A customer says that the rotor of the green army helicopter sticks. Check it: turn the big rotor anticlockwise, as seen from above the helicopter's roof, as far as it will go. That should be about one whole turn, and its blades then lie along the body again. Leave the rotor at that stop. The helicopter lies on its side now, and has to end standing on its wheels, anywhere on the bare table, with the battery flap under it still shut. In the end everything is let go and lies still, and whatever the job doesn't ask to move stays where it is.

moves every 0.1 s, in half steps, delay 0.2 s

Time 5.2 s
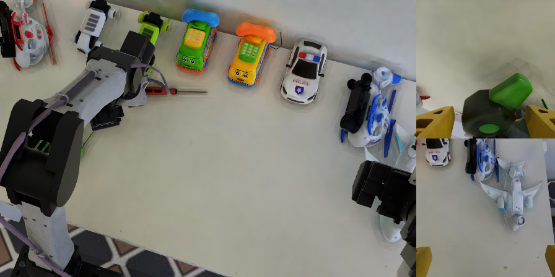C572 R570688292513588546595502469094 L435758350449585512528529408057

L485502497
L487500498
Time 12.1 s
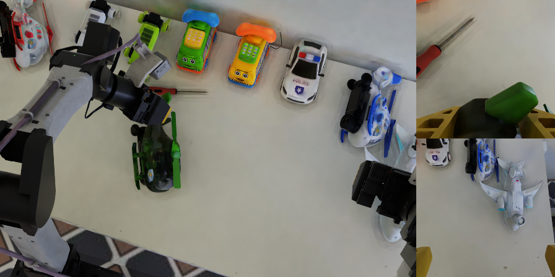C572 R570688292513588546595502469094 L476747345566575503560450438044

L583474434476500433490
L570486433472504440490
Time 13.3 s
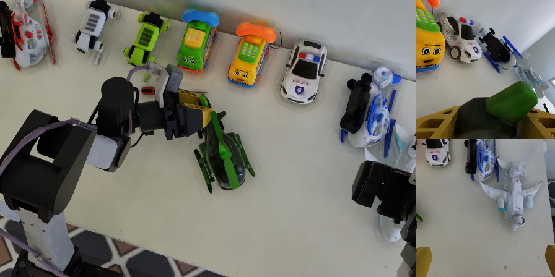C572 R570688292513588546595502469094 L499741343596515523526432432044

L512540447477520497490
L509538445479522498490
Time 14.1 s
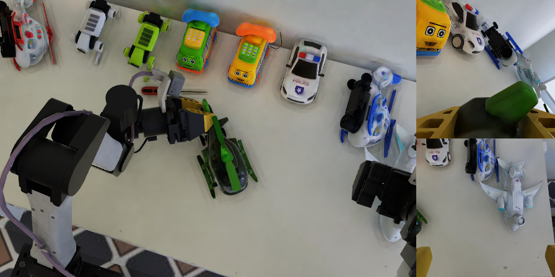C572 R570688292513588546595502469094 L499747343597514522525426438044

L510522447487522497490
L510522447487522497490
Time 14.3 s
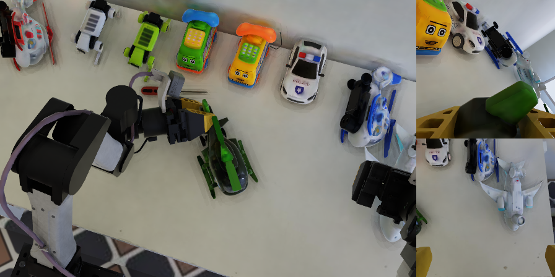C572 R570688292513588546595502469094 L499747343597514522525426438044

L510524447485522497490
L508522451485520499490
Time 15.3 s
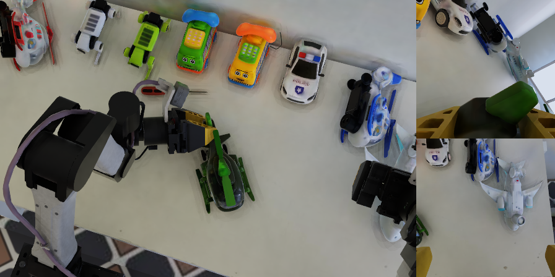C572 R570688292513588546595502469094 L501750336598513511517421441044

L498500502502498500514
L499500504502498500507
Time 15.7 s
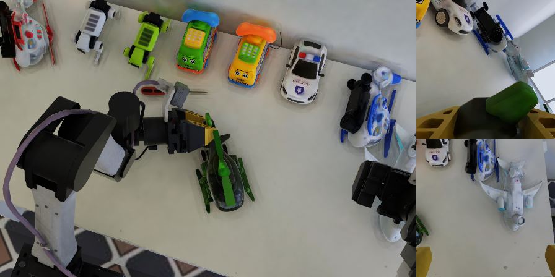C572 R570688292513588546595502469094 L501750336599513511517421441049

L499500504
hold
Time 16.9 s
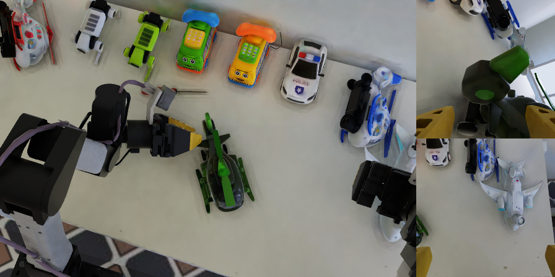C572 R570688292513588546595502469094 L492750332596526506525417451058

L493438516548520523500
L495442517547520529500
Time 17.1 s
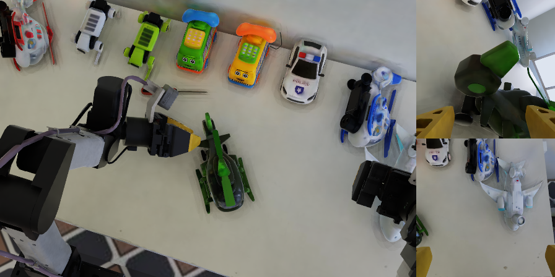C572 R570688292513588546595502469094 L491748330595532501528419449058

L499444516550522533488
L503444516550524535488
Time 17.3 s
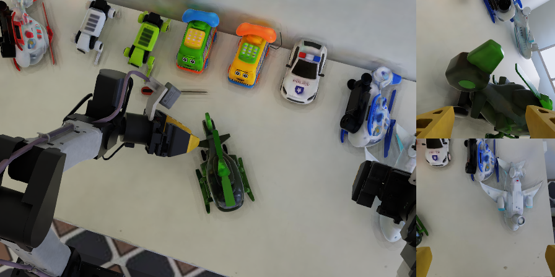C572 R570688292513588546595502469094 L490745329592539497532422446058

L508448509544526536483
L507452507542526538488
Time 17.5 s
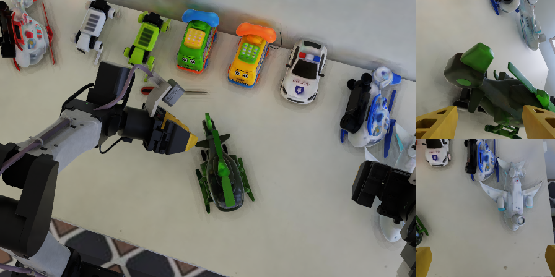C572 R570688292513588546595502469094 L490742329587548494536428440049

L509454506539524539484
L511456506537524539489
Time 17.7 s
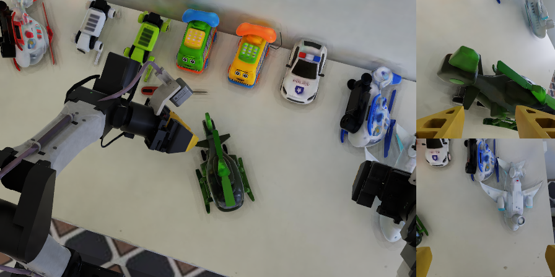C572 R570688292513588546595502469094 L491740328581557491538435434038

L514456507535522540484
L515460505533520540489
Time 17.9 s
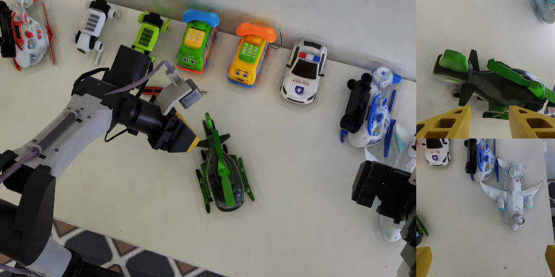C572 R570688292513588546595502469094 L492738327574567488539443428028

L517468505529520541488
L519476504525518544492
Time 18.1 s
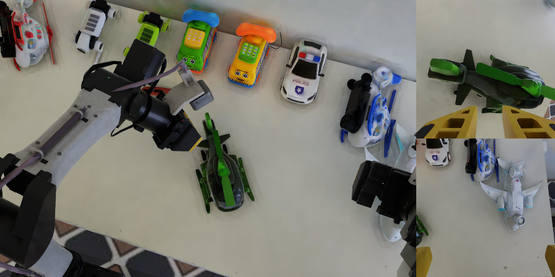C572 R570688292513588546595502469094 L493735326565575487540452422017

L522484508523518544491
L522490510522516547500
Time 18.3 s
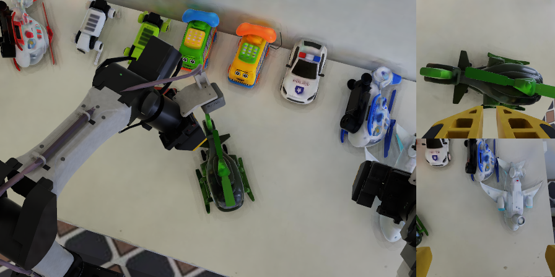C572 R570688292513588546595502469094 L495732325556582488539461417007

L525490511521516545500
L529490512521516545500
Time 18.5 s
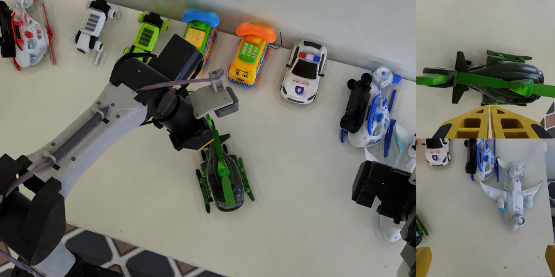C572 R570688292513588546595502469094 L498732324545588488538468413000

L529492514521516543500
L528494517520512539500
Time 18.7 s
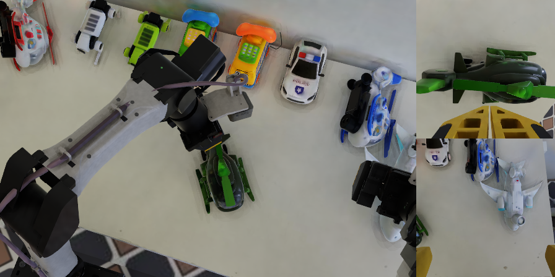C572 R570688292513588546595502469094 L501731323533593488536476410000

L522496518519508531500
L516494517517506525500
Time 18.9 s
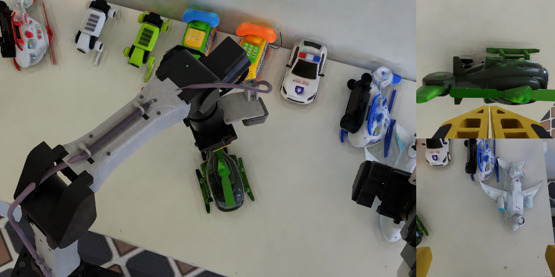C572 R570688292513588546595502469094 L504731323522597490532483407000

L513494516514504520500
L513494514512502518500
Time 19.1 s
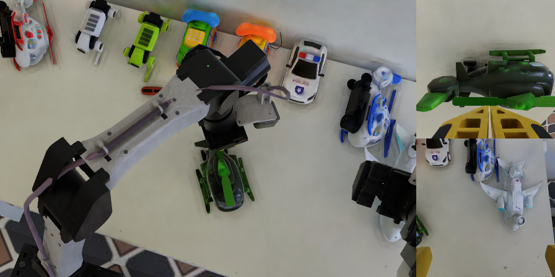C572 R570688292513588546595502469094 L507732324514599492530488405000

L513494512509502516500
L512494510509502516500
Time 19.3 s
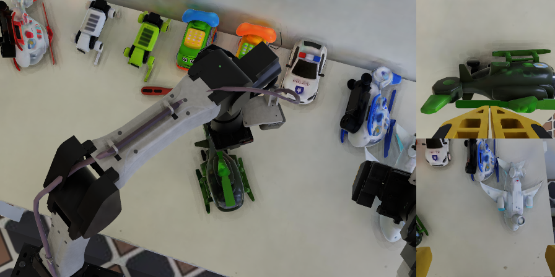C572 R570688292513588546595502469094 L508732325509599494528492404000

L514494509509502514500
L510494508508500511500
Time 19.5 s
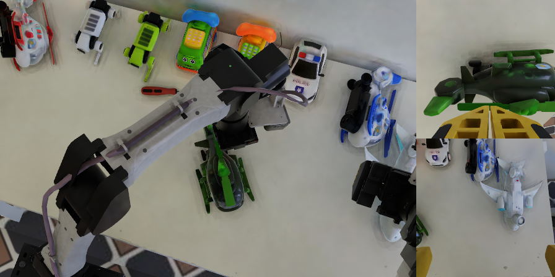C572 R570688292513588546595502469094 L509732325505600495527494404000

L504494507507498507500
L497492507505496505500
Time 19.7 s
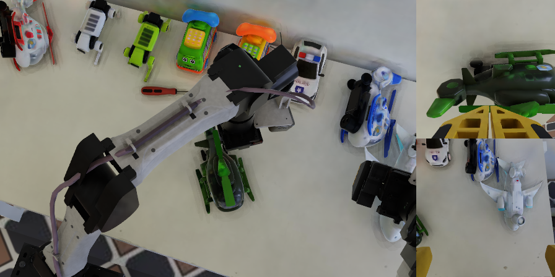C572 R570688292513588546595502469094 L511732325501600496525496403000

L497492505505496503500
L499492504504496501500
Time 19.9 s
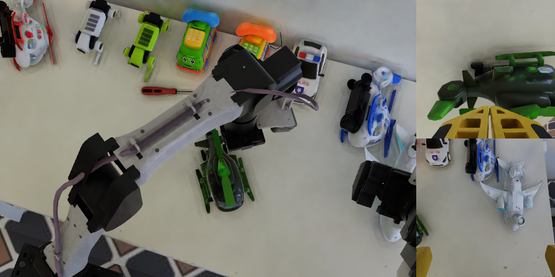C572 R570688292513588546595502469094 L511732325500600497525497403000

L498494502
L498494502
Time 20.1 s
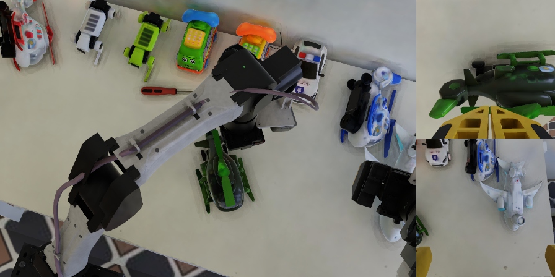C572 R570688292513588546595502469094 L511732325500600498525498403000

L500494502
L500494500
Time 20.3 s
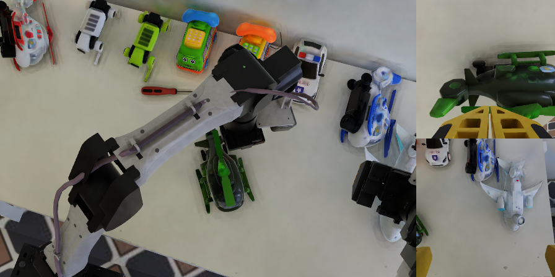C572 R570688292513588546595502469094 L511732326500600498526498403000

hold
hold
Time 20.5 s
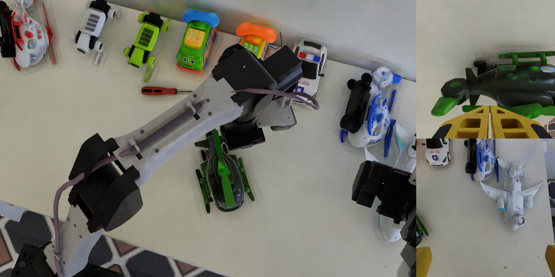C572 R570688292513588546595502469094 L511731326500600499526499404000

hold
hold
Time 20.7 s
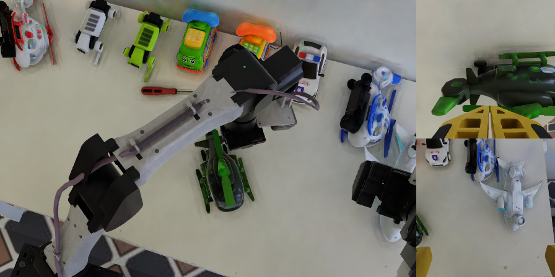C572 R570688292513588546595502469094 L511731326500600499526499404000

L502526502500496500500
L505552505500494500500
L495570503498494502500
L482570500497496505500
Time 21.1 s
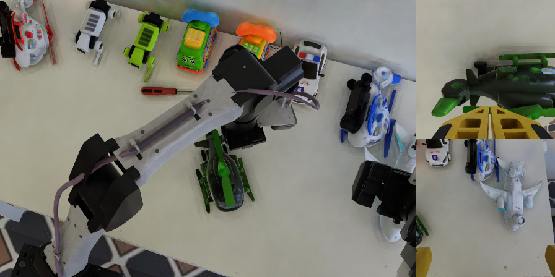C572 R570688292513588546595502469094 L511733326500600500527500404000

L453542501
L430512506
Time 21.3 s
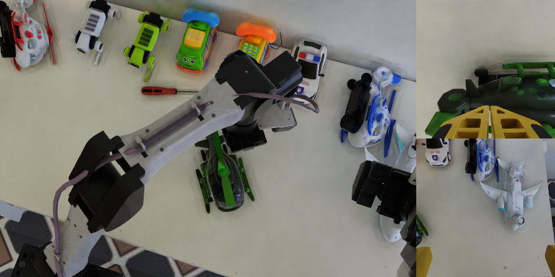C572 R570688292513588546595502469094 L512739327500600500528500404000

L416486499
L416470497505500493500
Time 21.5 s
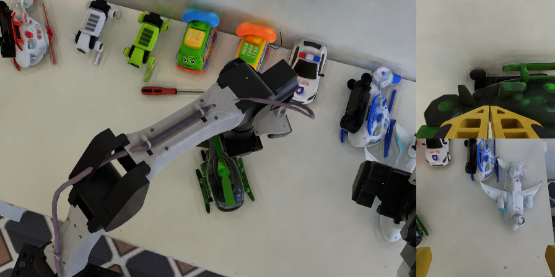C572 R570688292513588546595502469094 L509744325497600497529498404000

L421474475505502493500
L428488459503504495500
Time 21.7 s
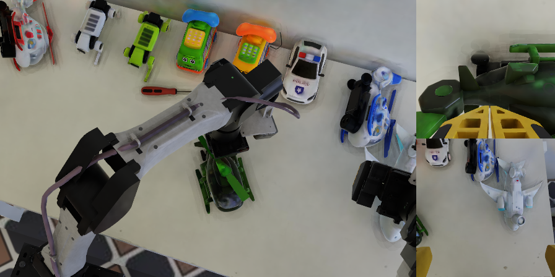C572 R570688292513588546595502469094 L502744325496600497530498405000

L443498440
L453500432
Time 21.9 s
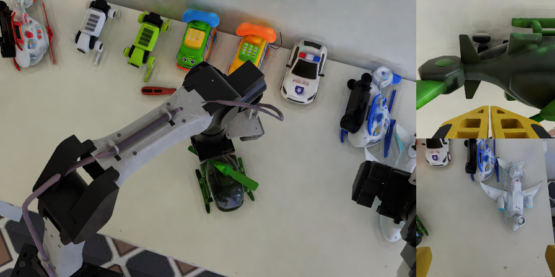C572 R570688292513588546595502469094 L496742322497600498530499405000

L476502423
L497502415
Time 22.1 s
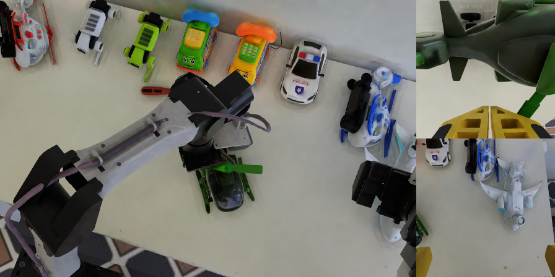C572 R570688292513588546595502469094 L491742318497600498530498405000

L504502440
L518504447502494498500
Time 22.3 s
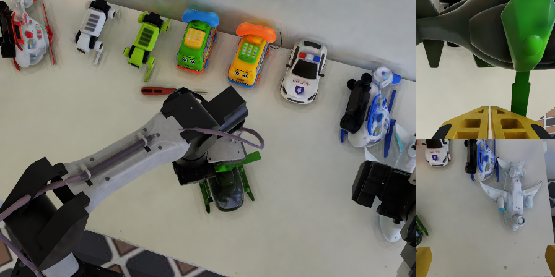C572 R570688292513588546595502469094 L490742311497600498528499404000

L534504446501494496500
L531504451501494496500
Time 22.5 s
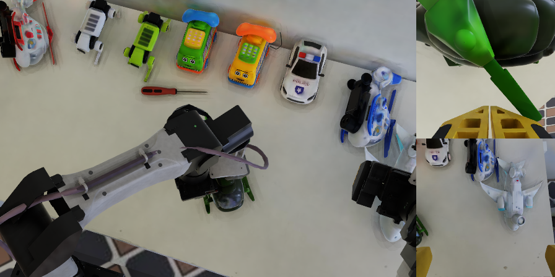C572 R570688292513588546595502469094 L491743306497600498527499404000

L543506461502494498500
L557506470500492498500
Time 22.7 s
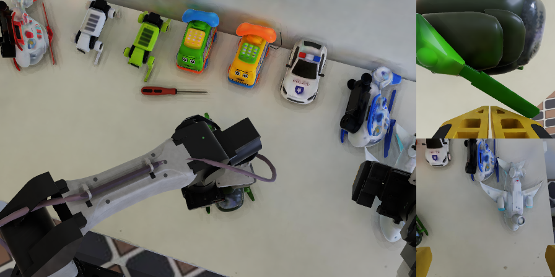C572 R570688292513588546595502469094 L494743301497600499526500404000

L557506478500494498500
L565506497500494498500
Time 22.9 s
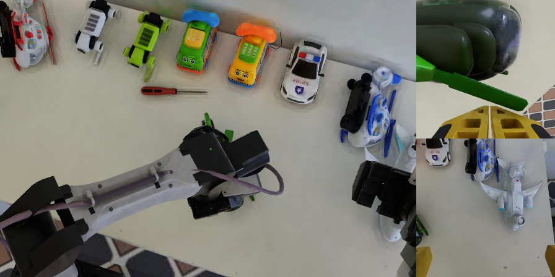C572 R570688292513588546595502469094 L497743298498600499527500404000

L571504510500494498500
L564504512
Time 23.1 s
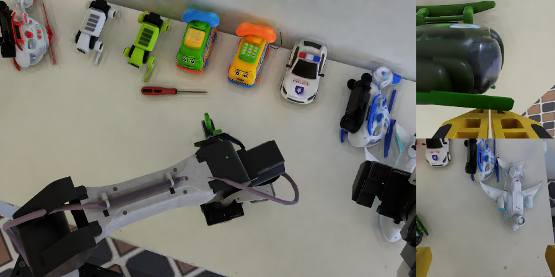C572 R570688292513588546595502469094 L503743296498600500527500404000

L556506525
L555504542
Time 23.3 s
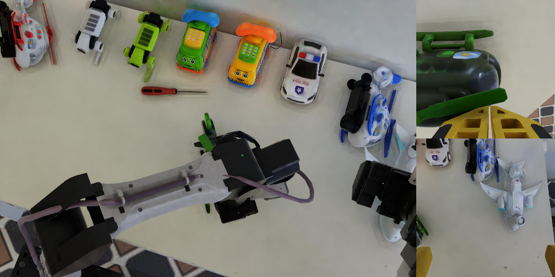C572 R570688292513588546595502469094 L509743298499600500528500404000

L548504543
L532506559
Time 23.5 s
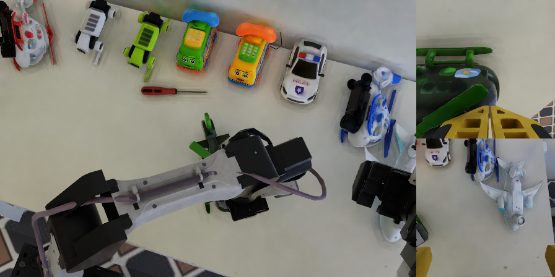C572 R570688292513588546595502469094 L514743299499600500529500404000

L519504576
L514506571
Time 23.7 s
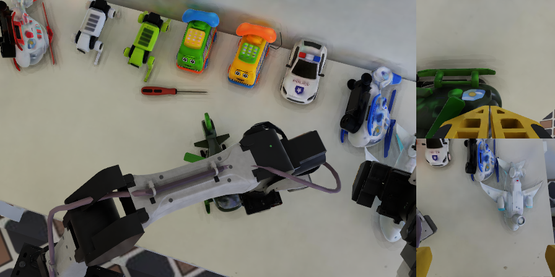C572 R570688292513588546595502469094 L519743302499600500529500404000

L496508572
L483504575
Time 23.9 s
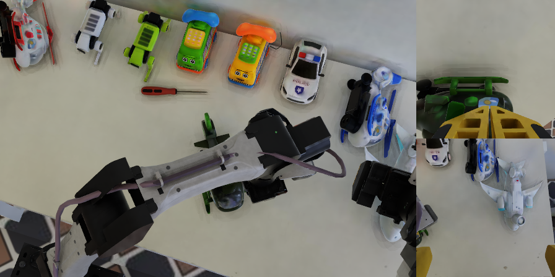C572 R570688292513588546595502469094 L521743308500600500531500405000

L485502564
L470502563
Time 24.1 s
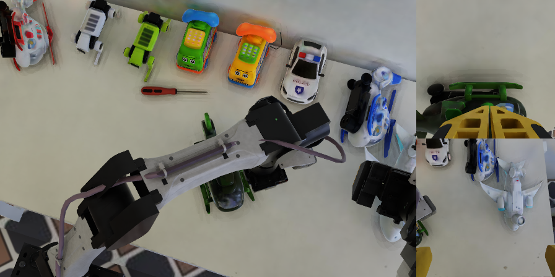C572 R570688292513588546595502469094 L521743312499600500531500405000

L460504555498506500500
L461502547498506502500
